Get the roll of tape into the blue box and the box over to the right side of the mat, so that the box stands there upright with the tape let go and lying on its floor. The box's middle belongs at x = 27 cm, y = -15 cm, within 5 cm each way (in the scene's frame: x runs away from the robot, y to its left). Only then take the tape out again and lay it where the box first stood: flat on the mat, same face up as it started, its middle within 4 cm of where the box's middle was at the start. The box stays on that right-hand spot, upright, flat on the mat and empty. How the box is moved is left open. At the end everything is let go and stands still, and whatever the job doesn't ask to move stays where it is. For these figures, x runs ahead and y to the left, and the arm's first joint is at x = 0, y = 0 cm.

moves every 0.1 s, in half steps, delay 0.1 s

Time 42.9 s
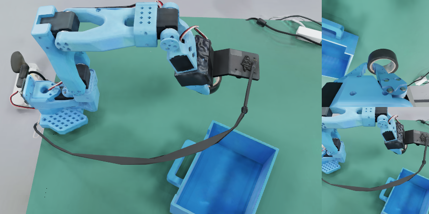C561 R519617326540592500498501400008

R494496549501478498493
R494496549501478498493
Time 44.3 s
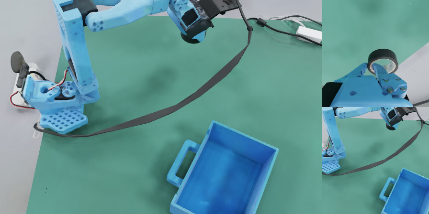C561 R518628361537590522549501413008

R501534506
R502534504
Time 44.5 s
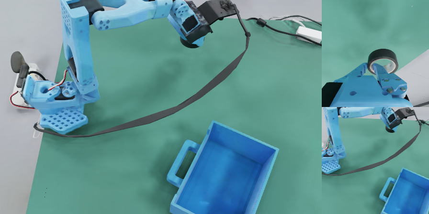C561 R518632362537590522550501413008

R500536500
R500530500
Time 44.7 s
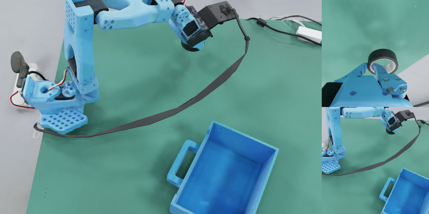C561 R519635362536590522550501413008

R499524502
R499520502
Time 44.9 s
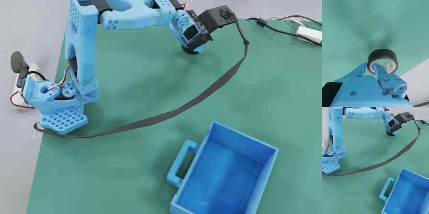C561 R519638363536590522550501413008

R500516500
R498516499
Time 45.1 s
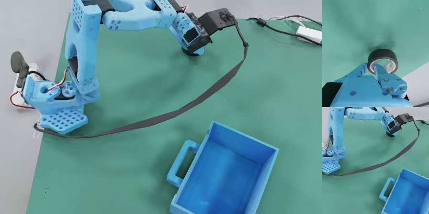C561 R519640363536591522550501413008

R499516502
R500518500
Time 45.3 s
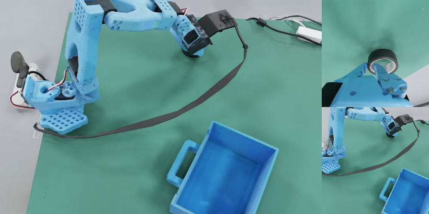C561 R519641363536591522550501413008

R500510500
hold
